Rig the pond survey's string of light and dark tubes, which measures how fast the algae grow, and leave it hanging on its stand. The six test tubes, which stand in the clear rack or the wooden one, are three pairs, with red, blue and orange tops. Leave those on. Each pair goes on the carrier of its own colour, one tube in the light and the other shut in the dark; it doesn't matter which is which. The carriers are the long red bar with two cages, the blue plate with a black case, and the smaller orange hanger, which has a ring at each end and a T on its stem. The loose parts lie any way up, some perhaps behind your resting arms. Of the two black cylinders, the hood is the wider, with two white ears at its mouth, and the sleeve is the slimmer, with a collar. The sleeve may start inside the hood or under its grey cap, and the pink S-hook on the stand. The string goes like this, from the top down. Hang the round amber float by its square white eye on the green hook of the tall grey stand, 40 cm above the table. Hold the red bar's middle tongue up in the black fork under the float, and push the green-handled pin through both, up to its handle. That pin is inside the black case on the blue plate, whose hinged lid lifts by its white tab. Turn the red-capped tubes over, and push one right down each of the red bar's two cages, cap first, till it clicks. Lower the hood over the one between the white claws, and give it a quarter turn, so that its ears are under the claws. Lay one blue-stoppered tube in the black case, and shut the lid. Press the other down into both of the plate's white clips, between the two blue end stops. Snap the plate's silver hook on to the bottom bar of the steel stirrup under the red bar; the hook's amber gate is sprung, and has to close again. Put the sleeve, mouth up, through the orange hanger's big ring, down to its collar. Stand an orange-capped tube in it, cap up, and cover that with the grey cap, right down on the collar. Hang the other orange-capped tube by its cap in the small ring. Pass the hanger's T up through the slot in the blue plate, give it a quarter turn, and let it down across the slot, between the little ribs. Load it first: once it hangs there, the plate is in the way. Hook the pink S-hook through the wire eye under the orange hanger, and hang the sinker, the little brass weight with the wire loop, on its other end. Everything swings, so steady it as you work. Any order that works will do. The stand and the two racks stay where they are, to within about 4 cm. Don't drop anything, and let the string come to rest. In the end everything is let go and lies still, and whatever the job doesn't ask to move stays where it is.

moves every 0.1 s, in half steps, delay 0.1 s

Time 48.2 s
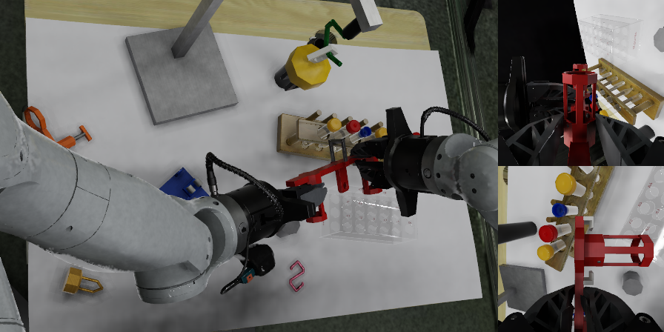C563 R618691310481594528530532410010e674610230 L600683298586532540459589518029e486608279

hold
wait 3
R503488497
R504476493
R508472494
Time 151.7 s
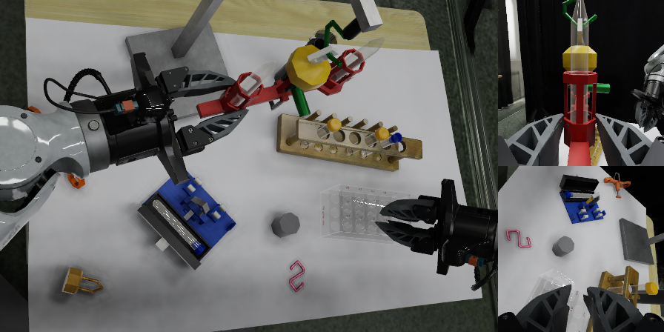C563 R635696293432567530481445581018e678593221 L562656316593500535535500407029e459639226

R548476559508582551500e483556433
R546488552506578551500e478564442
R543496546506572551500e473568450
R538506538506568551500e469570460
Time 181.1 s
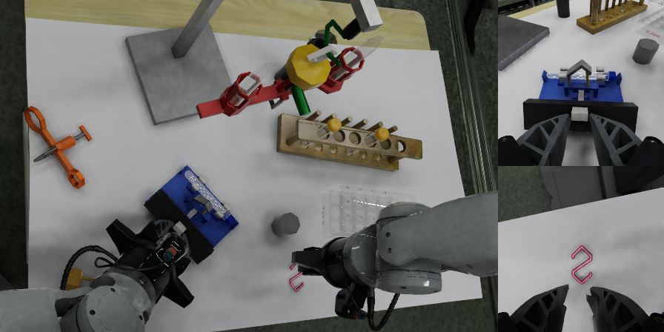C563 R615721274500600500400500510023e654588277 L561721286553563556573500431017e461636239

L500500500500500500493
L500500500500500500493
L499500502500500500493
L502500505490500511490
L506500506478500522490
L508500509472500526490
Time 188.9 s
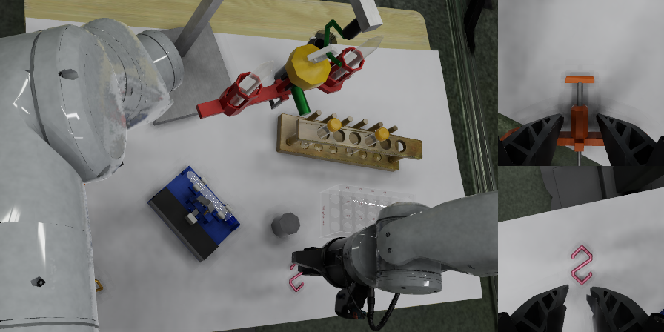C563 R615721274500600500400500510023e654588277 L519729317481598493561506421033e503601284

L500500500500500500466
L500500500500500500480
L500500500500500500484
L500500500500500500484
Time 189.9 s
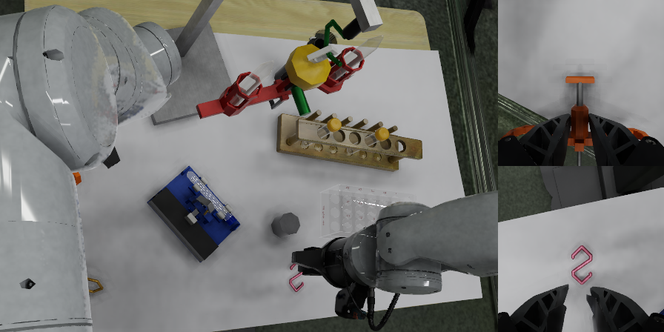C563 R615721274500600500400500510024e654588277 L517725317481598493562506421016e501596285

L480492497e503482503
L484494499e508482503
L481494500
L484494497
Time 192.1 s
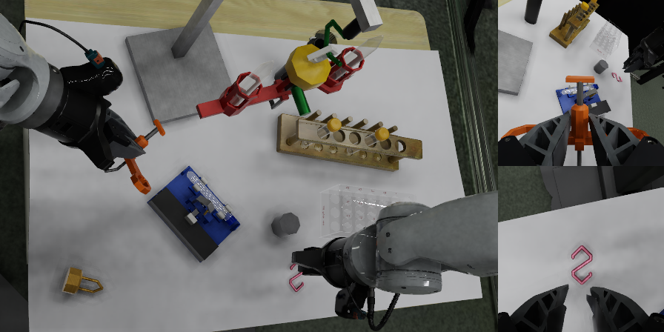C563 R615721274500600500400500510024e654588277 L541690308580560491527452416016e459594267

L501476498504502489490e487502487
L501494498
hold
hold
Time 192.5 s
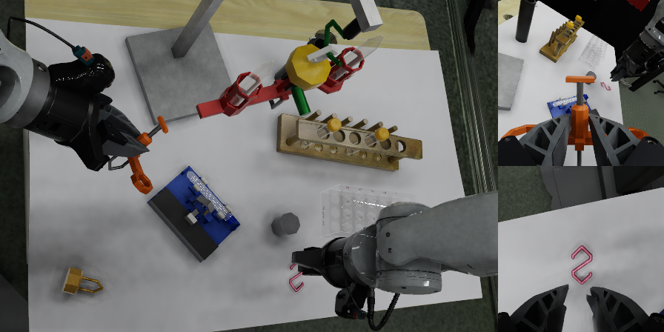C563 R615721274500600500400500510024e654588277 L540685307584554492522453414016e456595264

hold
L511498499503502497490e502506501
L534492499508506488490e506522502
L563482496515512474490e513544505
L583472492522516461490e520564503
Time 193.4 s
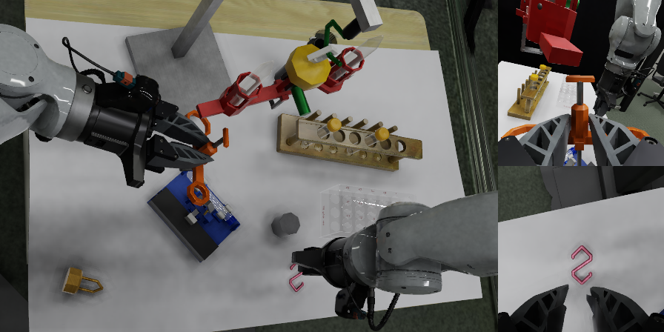C563 R615721274500600500400500510024e654588277 L562676303597520486491474404016e461613262

L536482476527502458490e527582465
L522490480522498465490e523568463
L510498482517496474490e519552469
L505502491510496484490e512532479
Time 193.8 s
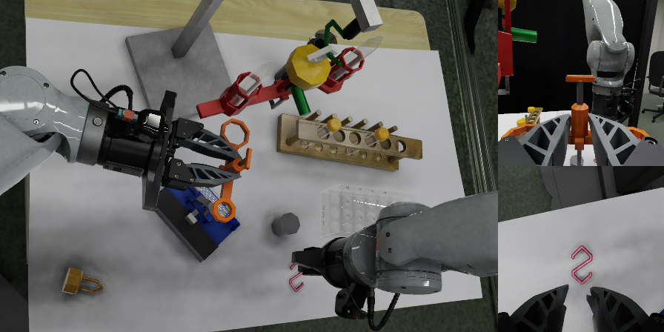C563 R615721274500600500400500510024e654588277 L568673298599496484484497401016e466628257

Le505514491
hold
hold
hold
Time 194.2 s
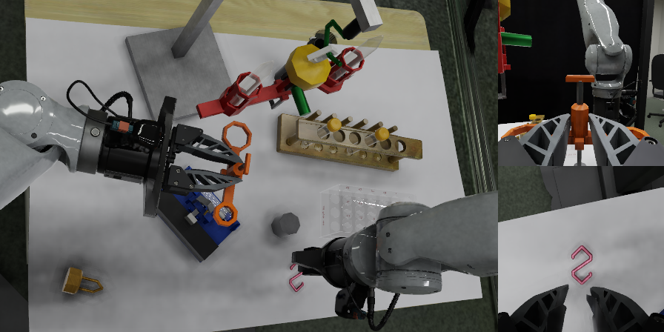C563 R615721274500600500400500510024e654588277 L569673297599492485485500401016e468631254

hold
Re501500498
Re500500500
Re500500500
Re500500500
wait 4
R500504500500500500509
R500510500500500500509
R500512500500500500505
R500508500
R500506500500500500506
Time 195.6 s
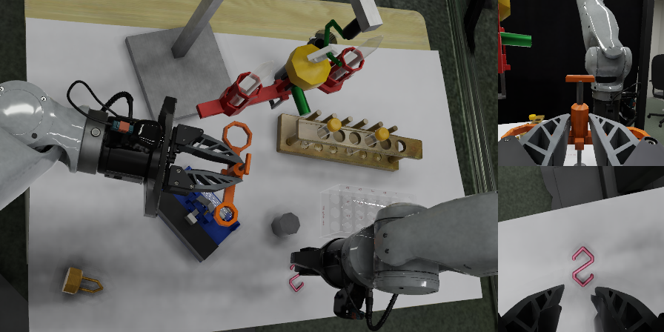C563 R616722274500600500400500510032e654589277 L569673297599492485485500401016e468631254

R497508501502500501506
R497508501
R498508499
R498508499
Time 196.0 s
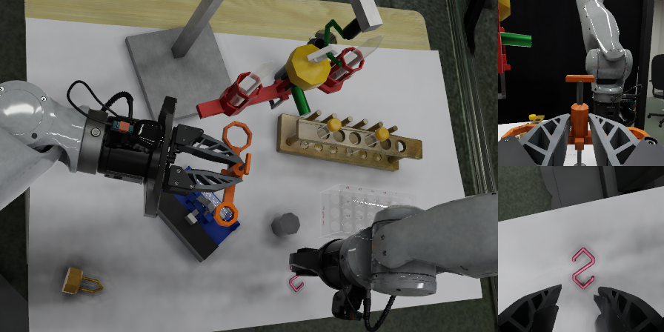C563 R616724274500600500400500510037e653590278 L569673297599492485485500401016e468631254

R498508499
R497508501
R497508501
R497508501
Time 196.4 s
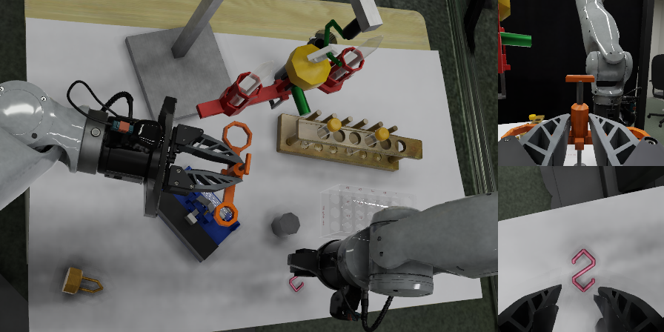C563 R616725274500600500400500510037e653591278 L569673297599492485485500401016e468631254

R500508500
R499508502
R497506501
hold
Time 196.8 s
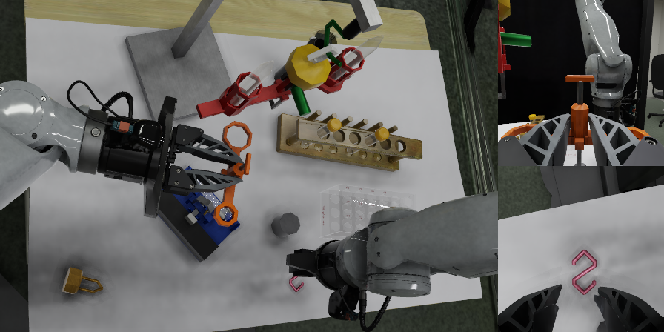C563 R616727274500600500400500510037e652592278 L569673297599492485485500401016e468631254

hold
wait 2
R495510496
R492522493498498499500
R494518492
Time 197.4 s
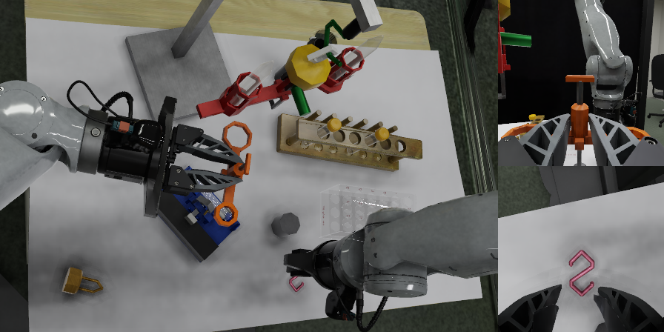C563 R615728274500600501400500510037e651593279 L569673297599492485485500401016e468631254

R497512497
R501512498
R501512498
R501508498
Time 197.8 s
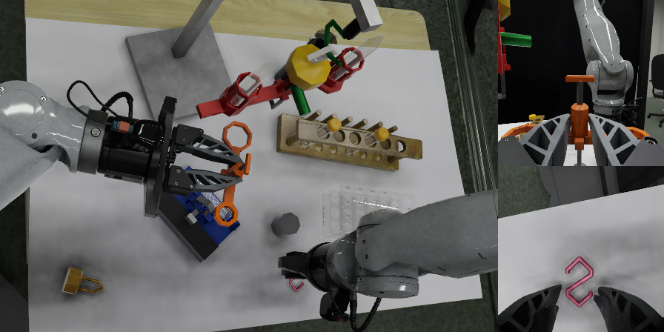C563 R614731273500600500400500509037e650596280 L569673297599492485485500401016e468631254

R498504499
hold
hold
hold
R500502500500500500484
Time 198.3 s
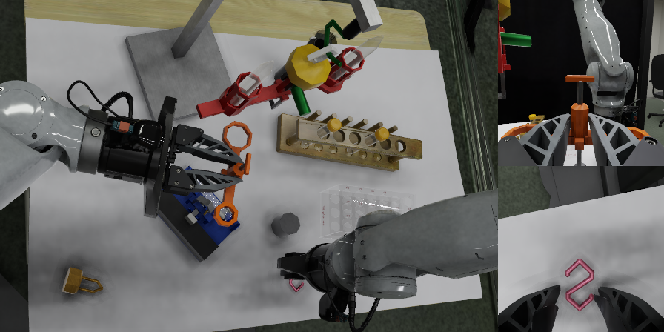C563 R614732273500600500400500509038e649597280 L569673297599492485485500401016e468631254

R500502500500500500484
R500502500500500500491
R500498500
hold
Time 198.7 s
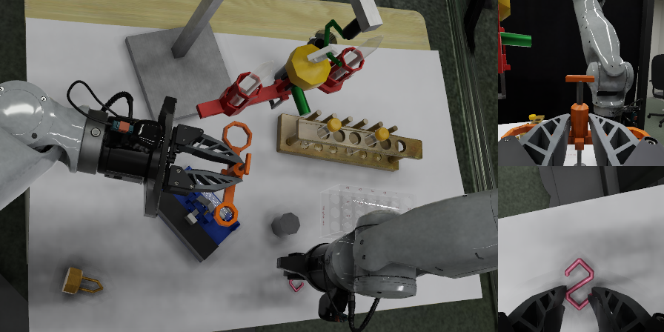C563 R614732273500600500400500509026e649597280 L569673297599492485485500401016e468631254

hold
R503486499
R503474499
R502470501
R499478502
R499478502
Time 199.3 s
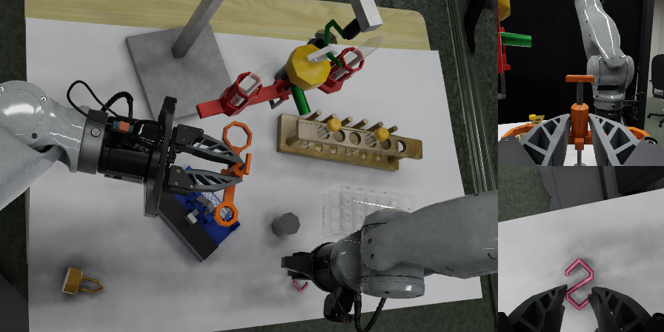C563 R614727273500600500400500509026e651593279 L569673297599492485485500401016e468631254

R502472501
R502470501
R502470501
R502468501
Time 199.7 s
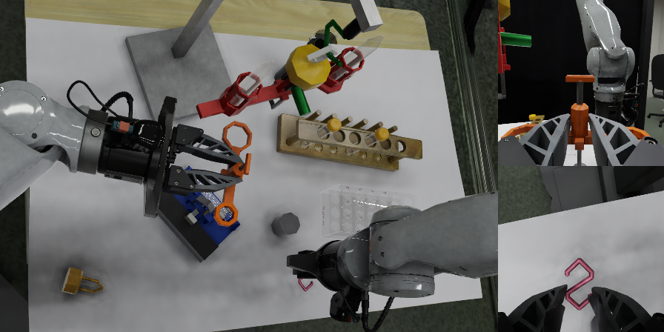C563 R614723273500600500400500509026e653590278 L569673297599492485485500401016e468631254

R501470503
R501484503
R501494503
R501498498
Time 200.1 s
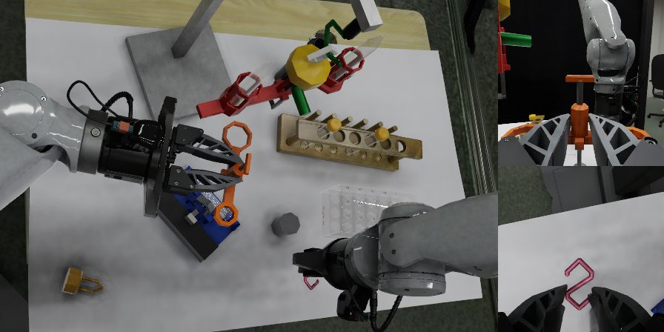C563 R614718273500600500400500509026e655586276 L569673297599492485485500401016e468631254

R501500498
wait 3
R501502498500502500500e503502497
R493504496495506502500e506510494
R484508490488510504500e513518487
R477510488481516506500e518528483
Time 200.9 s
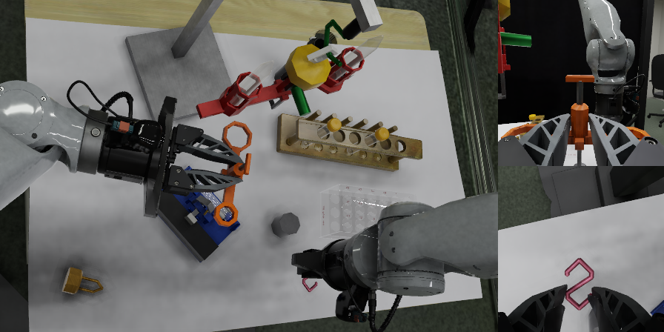C563 R613718272499600497401500512026e656587275 L569673297599492485485500401016e468631254

R470508488475522511500e523534476
R465504490474526514500e527536469
R466498495471530516500e529538464
R466488499470532519500e531538458
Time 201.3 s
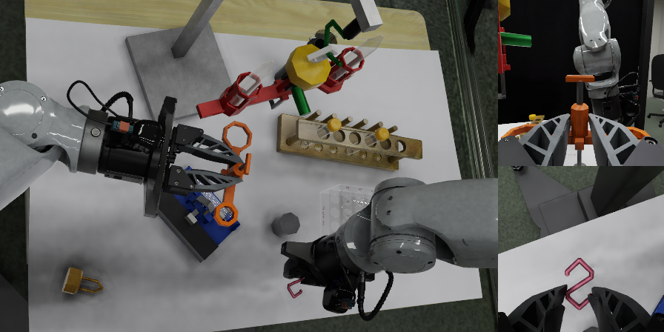C563 R607719269489597479404495528026e660593270 L569673297599492485485500401016e468631254

R473478512471534524500e532534450
R484468522474534527500e533528448
R497460535478534528500e531520445
R509452543481532530500e529514446
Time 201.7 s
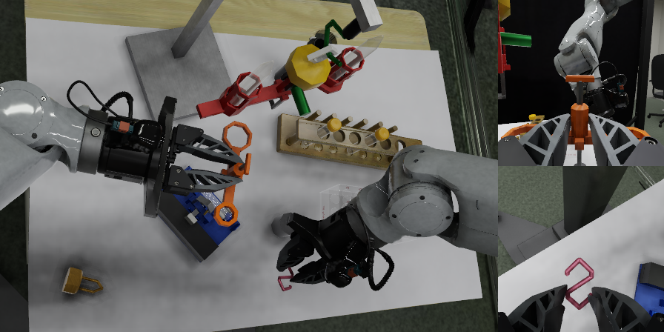C563 R601713271466587464415487550026e667599261 L569673297599492485485500401016e468631254

R522446552488532530500e526506448
R534444554493530527500e524498449
R543442553499524523500e522494455
R546446550504520520500e517492462
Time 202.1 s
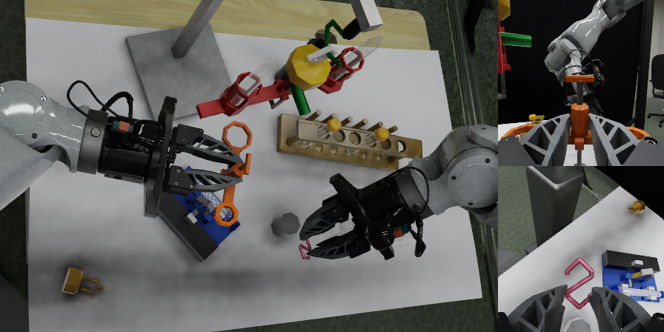C563 R604703280443575466429477567026e671600252 L569673297599492485485500401016e468631254

R543454542505516516500e513490468
R536466529502512511500e510492478
R523478519502508507500e505494487
R510492508e502498494
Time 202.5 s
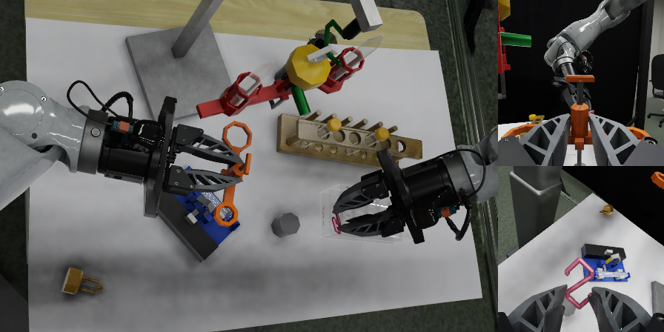C563 R612693288431568474441467573026e674598245 L569673297599492485485500401016e468631254

hold
hold
hold
hold
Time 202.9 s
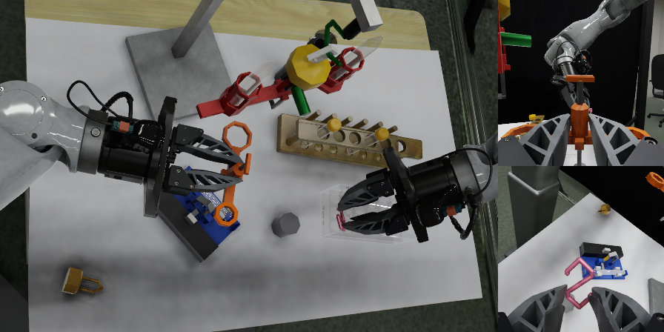C563 R613692289430567476442466574026e674599245 L569673297599492485485500401016e468631254

R490500503499500502500e499504504
R464500511495506509500e492518510
R430502520490512518500e485540518
R401502523482520528500e476562521
R382500523475526536500e470580515
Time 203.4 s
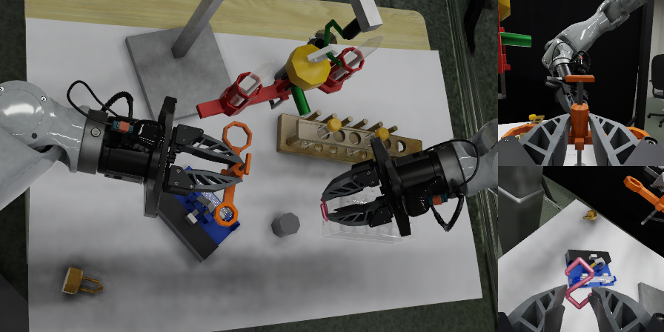C563 R603691293422559478451465580026e672604247 L569673297599492485485500401016e468631254

R378500522467532541500e461594502
R385496522463540547500e456602485
R408498521459544547500e457598466
R436500520459544545500e457590454
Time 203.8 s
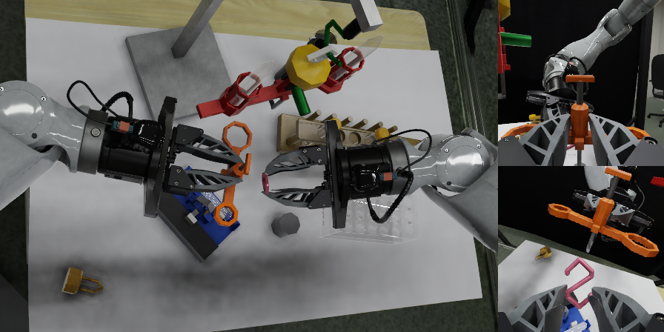C563 R580689299404528491483475595026e665621246 L569673297599492485485500401016e468631254

R464504517464542538500e461574448
R485508512469534529500e470552452
R496510505479520518500e481532470
R499506502491508508500e492514487
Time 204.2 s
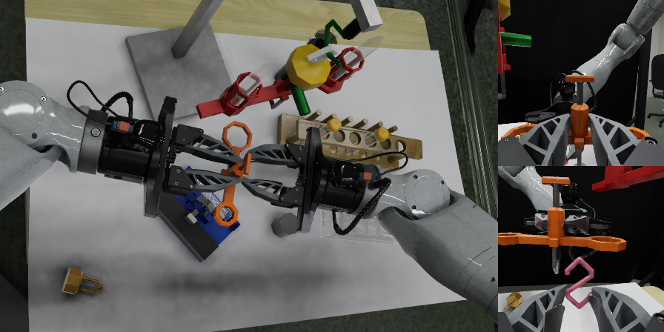C563 R573689303401504513513498599026e658634238 L569673297599492485485500401016e468631254

hold
hold
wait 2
R488500498
R476500496501500496500
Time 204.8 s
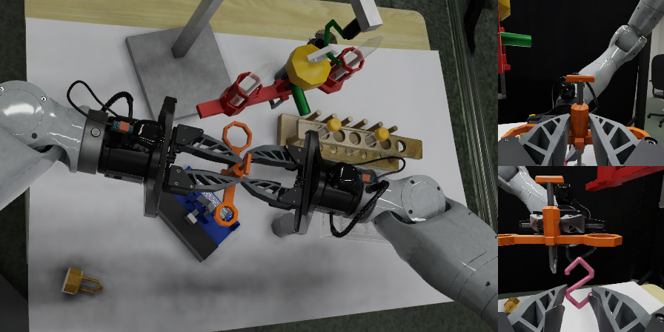C563 R573690303401502515515500599026e657636237 L569673297599492485485500401016e468631254

R470498494
R472498490
R472502488
R481504483
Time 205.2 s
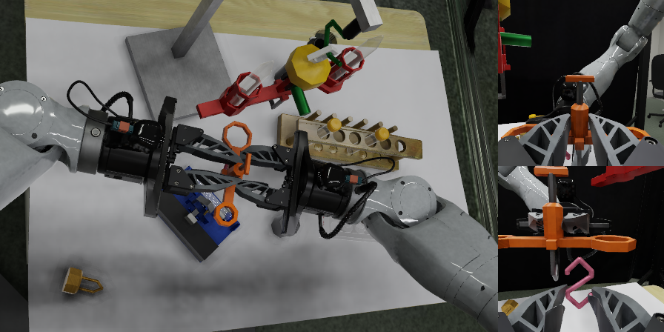C563 R568690302401504515515499599026e657636236 L569673297599492485485500401016e468631254

R491504478
R497508478
R498512480
R498516487
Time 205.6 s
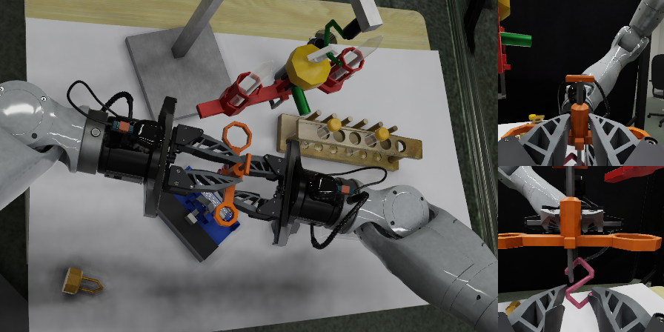C563 R566691298401503515515500599026e657637235 L569673297599492485485500401016e468631254

R498518493
R499512497
R499506497
R500502500498500499510
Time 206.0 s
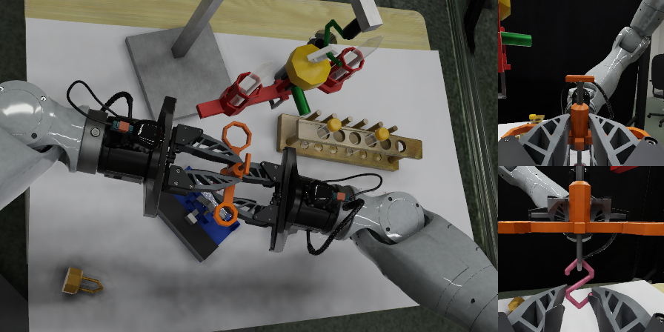C563 R566693297401503515515500599026e656638234 L569673297599492485485500401016e468631254

R500502500498498499510
R500500500500498500507
hold
hold
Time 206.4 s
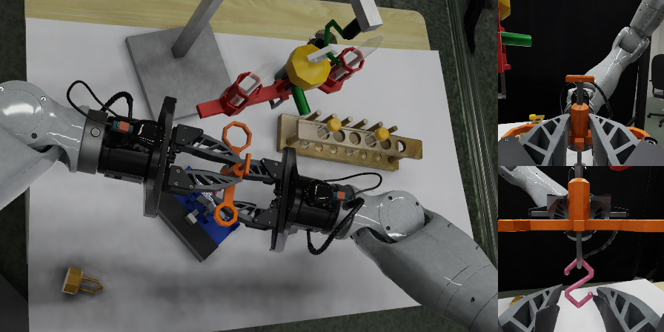C563 R566694297401504514514501599035e656638235 L569673297599492485485500401016e468631254

hold
R509498499
R518498498
R525500496
R523502495
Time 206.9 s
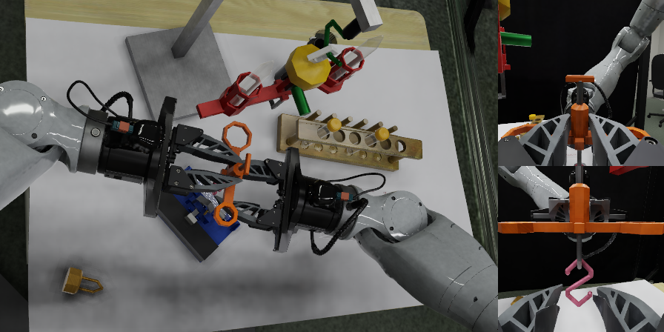C563 R568693297401503514514500599035e656637235 L569673297599492485485500401016e468631254

R520502496
R520500498
R517500499
R518492498
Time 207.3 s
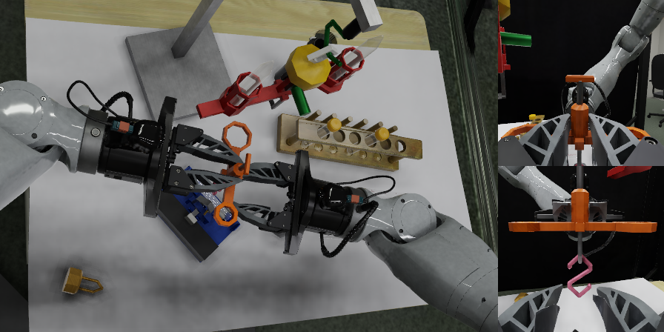C563 R571693296401503514514500599035e658636234 L569673297599492485485500401016e468631254

R520484496e514490484
R525480496e515486482
R525482496
R518488498
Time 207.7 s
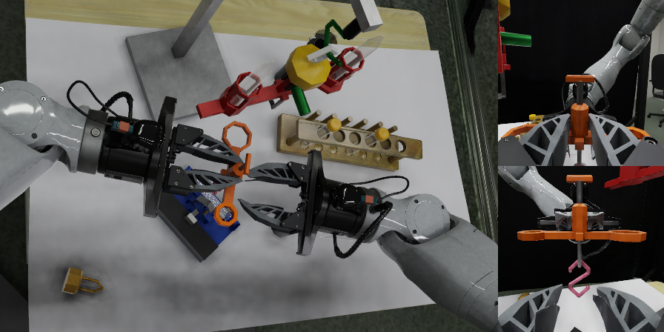C563 R575690296401503514514500599035e660634232 L569673297599492485485500401016e468631254

R507494498
hold
hold
hold
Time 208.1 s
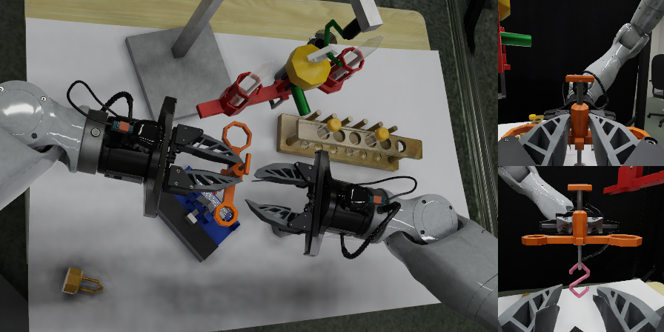C563 R577689296401503514514500599035e661632232 L569673297599492485485500401016e468631254

hold
R502496488505494498500
R500492477510486495500
R500490470511482493500
R500490477510484495500
R500490477510484497500
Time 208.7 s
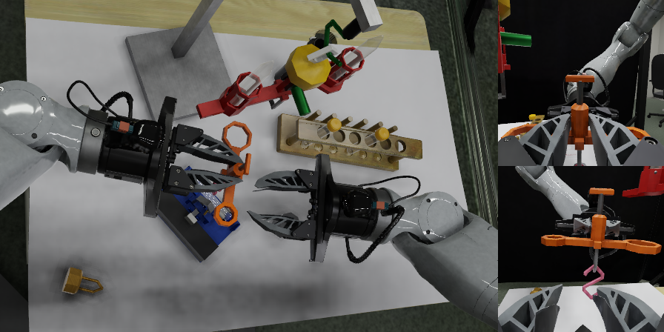C563 R577688291400506506505494600035e663631232 L569673297599492485485500401016e468631254

R498490474512482496500
R499488472512480496500
R500490477510484497500
R500492477510484495500e502500494
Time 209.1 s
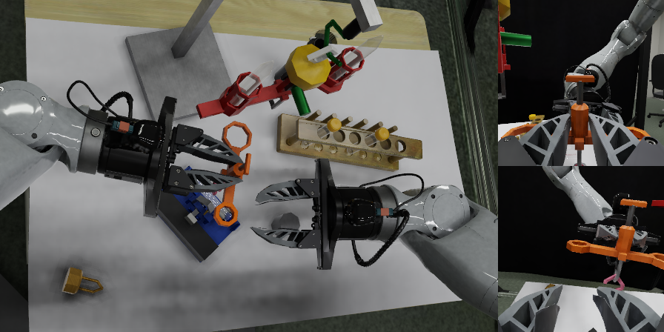C563 R577686286401509495494488599035e664629233 L569673297599492485485500401016e468631254

R499490472512482496500e502500494
R498486474512482496500
R500492477510486497500
R501492479512484496500
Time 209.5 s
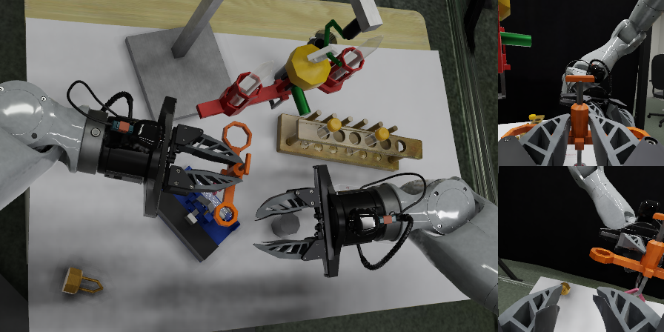C563 R576684281402513483481481596035e665628233 L569673297599492485485500401016e468631254

R498494474515480494500
R496492473515480494500
R498494482510488497500
R498498480511486498500
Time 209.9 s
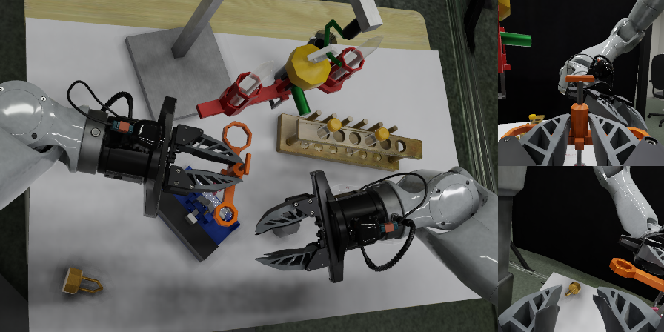C563 R576683275406519472468473591035e666626233 L569673297599492485485500401016e468631254

R498500474515480494500e498504499
R498498474515480494500e498504499
R496498475518480496505
R495502471520478496505
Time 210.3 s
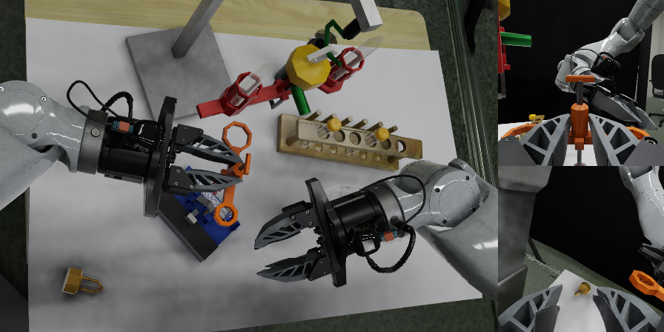C563 R576683270411526463455466583036e666626234 L569673297599492485485500401016e468631254

R495500477516480497500
R494504479516480495500
R493508477521478494500
R493506478518482498500
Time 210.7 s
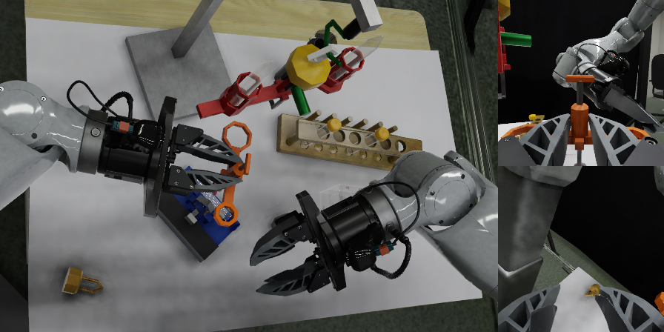C563 R576684265418535454442458570040e666626234 L569673297599492485485500401016e468631254

R494508479518482498500
R493512477521478494500
R491506482516482497500
R491508484520482498500e499498510
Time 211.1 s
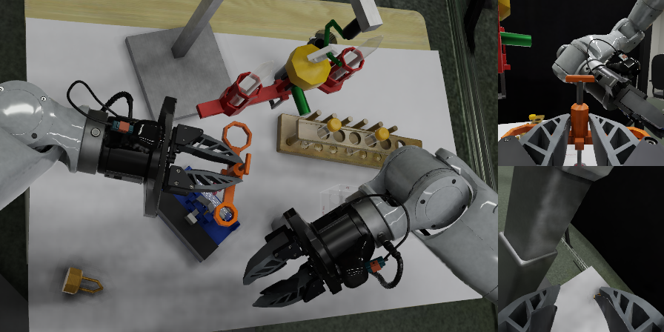C563 R575687261426544448432452555040e665627234 L569673297599492485485500401016e468631254

R492516480527476496500e499498510
R493506485515484499500
R491506490517484499500
R491514489526476498500
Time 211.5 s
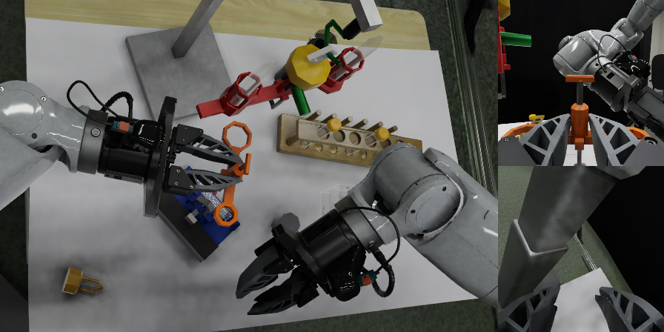C563 R574689258435553446425447539040e664628236 L569673297599492485485500401016e468631254

R486514487528472497500
R484516490528474497500
R484516492530474500500e494504513
R486516493529474501500e495502513
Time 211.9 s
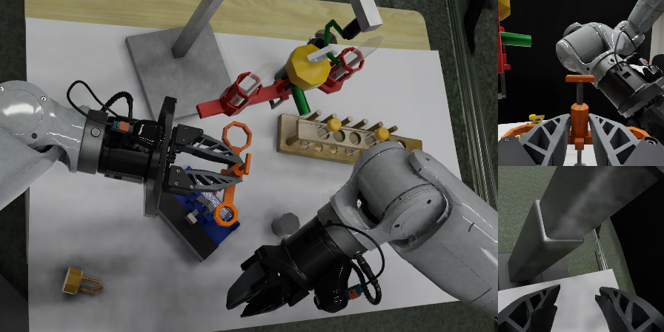C563 R572693256445564447419444516040e662630236 L569673297599492485485500401016e468631254

R488514498530474500500
R483514501530474500500
R479516499529474501509
R478518501528474503509e499490534
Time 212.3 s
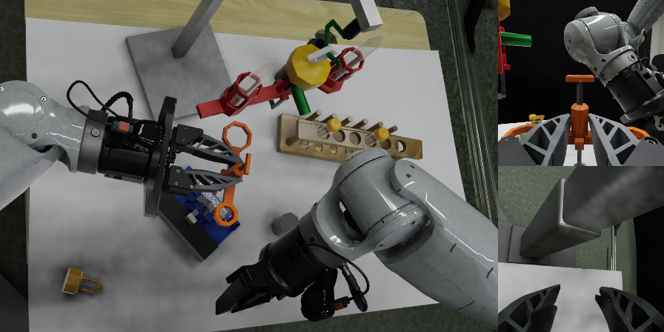C563 R570697256456577454418445485042e660632238 L569673297599492485485500401016e468631254

R478516503527474503505e500484542
R483516507527474501500
R484508505519484500500
R480506502516484501500
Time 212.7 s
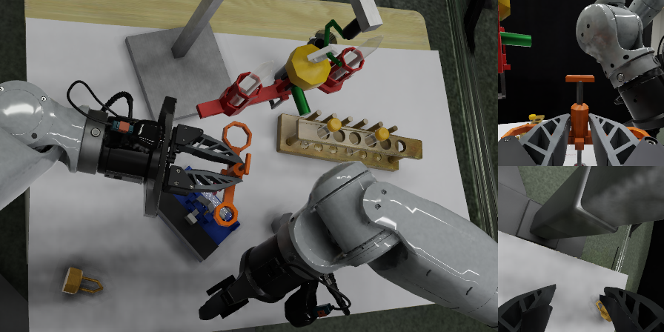C563 R566701257462585463423449461048e659631243 L569673297599492485485500401016e468631254

R477512507520482503500e488502523
R476510502518482504500
R477510505516484501500
R472512503516484501500
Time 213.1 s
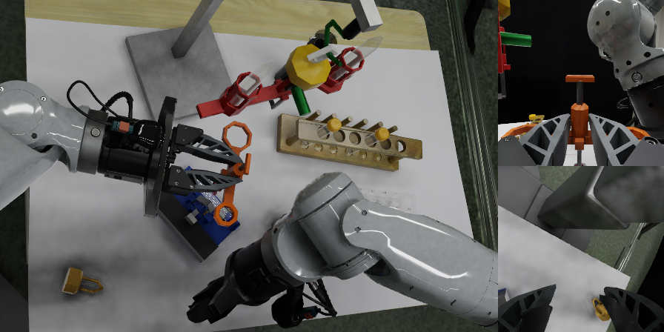C563 R562703259465589471429455446048e657632247 L569673297599492485485500401016e468631254

R470512502516482501500e481502530
R478508501512486502500e489492532
R481506506512488502500
R478510507514486503500
